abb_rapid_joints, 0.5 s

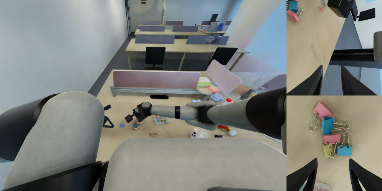R joints -33 10 -76 -88 -46 39 -69, 418 88 71, 5 4 -100, 83 55 6, 48. L joints -13 76 -34 -98 43 35 -83, 317 264 150, -30 -84 -46, -47 -29 84, 27. Torso joints 698. Base. Camera 63 60 689, 71 0 -71, 0 -100 0
T_ROB_R: MoveAbsJ [-33.2,9.8,-76.2,-87.8,-46.1,38.5,-69.4], vmax, fine, tool0;
T_ROB_R: g_MoveTo 47.6;
T_ROB_L: MoveAbsJ [-13.0,76.3,-33.7,-98.4,42.8,34.6,-83.4], vmax, fine, tool0;
T_ROB_L: g_MoveTo 27.3;
Set_torso [697.8];
Set_base [0.0,0.0,0.0];

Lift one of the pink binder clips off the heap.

T_ROB_R: MoveAbsJ [-31.7,7.0,-76.5,-83.9,-47.0,37.3,-69.2], vmax, fine, tool0;
T_ROB_R: g_MoveTo 48.8;
T_ROB_L: MoveAbsJ [-13.3,76.3,-34.3,-98.2,42.9,34.4,-83.4], vmax, fine, tool0;
T_ROB_L: g_MoveTo 26.8;
